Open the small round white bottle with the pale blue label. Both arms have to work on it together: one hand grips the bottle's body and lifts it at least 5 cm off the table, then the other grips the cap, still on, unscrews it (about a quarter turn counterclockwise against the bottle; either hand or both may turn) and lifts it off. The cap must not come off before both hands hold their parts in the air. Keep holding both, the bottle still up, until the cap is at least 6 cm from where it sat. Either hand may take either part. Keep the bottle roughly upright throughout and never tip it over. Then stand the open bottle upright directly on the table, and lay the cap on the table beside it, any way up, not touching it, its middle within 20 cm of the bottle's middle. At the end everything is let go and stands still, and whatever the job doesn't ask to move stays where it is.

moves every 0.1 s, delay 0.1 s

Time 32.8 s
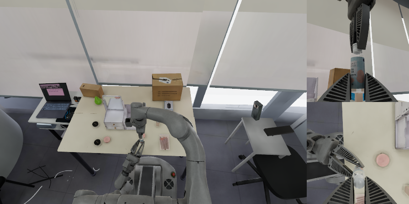C550 R477770391499600500507500600023e537664344 L478786392545455577586500449029e431767285

R499500500500500500488
R500500500500500500494
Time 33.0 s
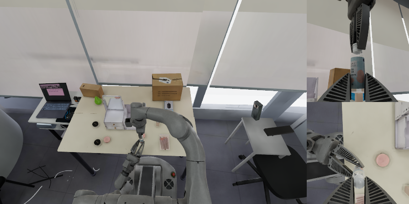C550 R477771391500600500507500600022e537664344 L478786392545455577586500449029e431767285

R500500500500500500494
R500500500500500500494
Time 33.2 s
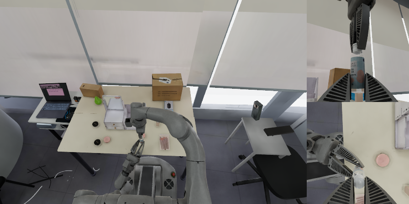C550 R477771391500600500507500600022e537664344 L478786392545455577586500449029e431767285

R500500500500500500504
hold
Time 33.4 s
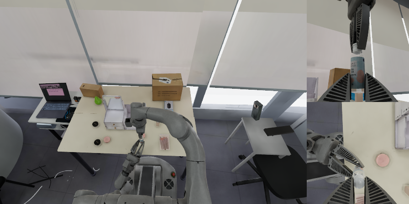C550 R477771391500600500507500600022e537664344 L478786392545455577586500449029e431767285

hold
L500500500500500500539
L500500500500500500539
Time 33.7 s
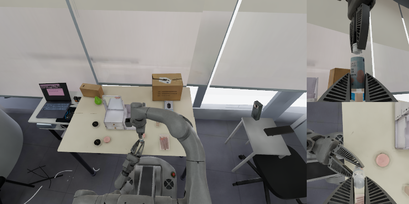C550 R477771391500600500507500600022e537664344 L478786392545455577586500449035e431767285

L500500500500500500525
L500500500500500500505
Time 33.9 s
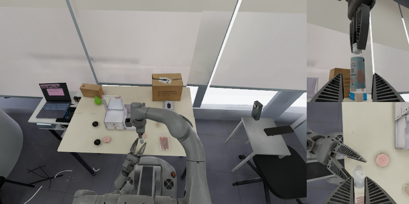C550 R477771391500600500507500600022e537664344 L478786392545455577586500449064e431767285

hold
hold
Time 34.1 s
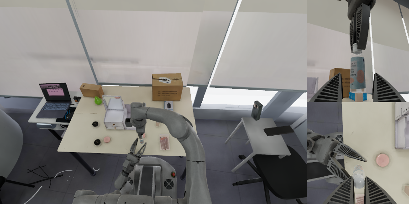C550 R477771391500600500507500600022e537664344 L478786392545455577586500449066e431767285

hold
L500498500499503501500
L501496500498506502500
L496499499494507503500
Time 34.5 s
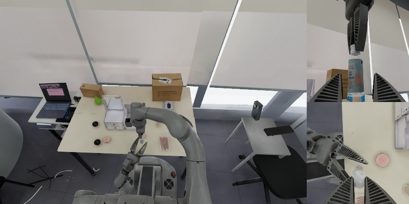C550 R477771391500600500507500600022e537664344 L479784392549455575584501446066e430768281

L497500499492509504500
L496501498489508507500e474498452
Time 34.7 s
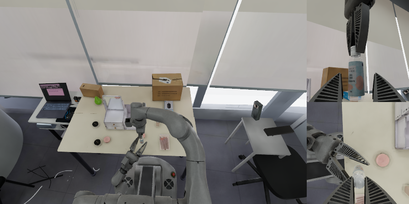C550 R477771391500600500507500600022e537664344 L480783393554459573581501441066e428768272

L498501499487508509500e469495453
L497505497485506511500
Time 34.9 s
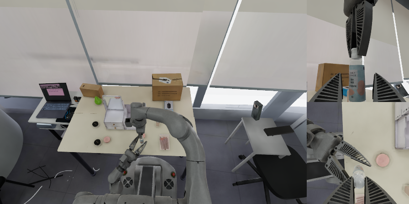C550 R477771391500600500507500600022e537664344 L480782393561468572577501436066e424768263

L498503498485504512500
L500503498485502512500
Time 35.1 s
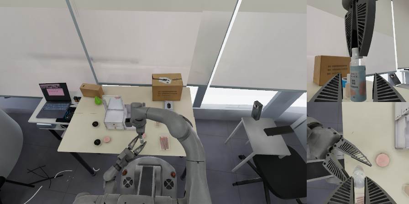C550 R477771391500600500507500600022e537664344 L480782393566480572574501433066e419767255

L499503499485501511500
L499503499485500511500
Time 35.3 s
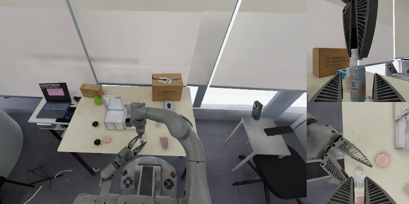C550 R477771391500600500507500600022e537664344 L480782393568494573573501432066e417765250

L499504500485499512500
L500503500486499511500e486497498
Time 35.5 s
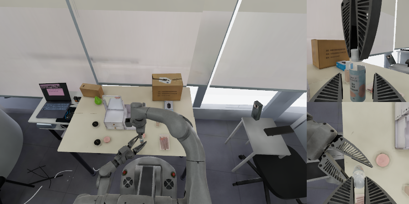C550 R477771391500600500507500600022e537664344 L480783393568511572573500432066e414764247

L499502500487499510500e486499505
L498503500490499509494
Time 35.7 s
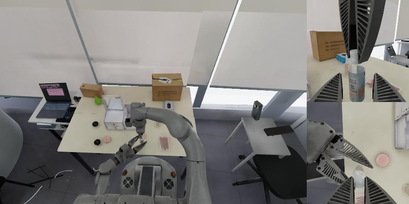C550 R477771391500600500507500600022e537664344 L481784393567520572573499432066e413763247

L498500502494498507494
L498500502497498504491
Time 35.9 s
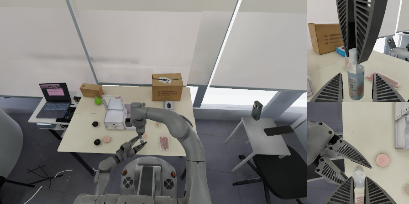C550 R477771391500600500507500600022e537664344 L481784393565529571574500432060e411763249

L498499502499499501494
L498500502
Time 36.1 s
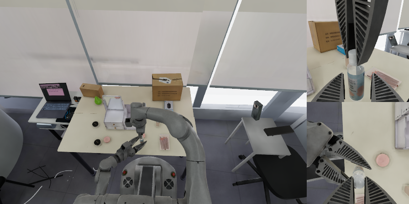C550 R477771391500600500507500600022e537664344 L480784393564530571574500433055e411764249

hold
hold
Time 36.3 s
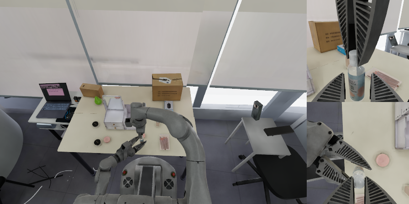C550 R477771391500600500507500600022e537664344 L480784393564531571574500433054e411764249

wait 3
L499501501500500500494
L498500501500500500494
L499500501500500500488
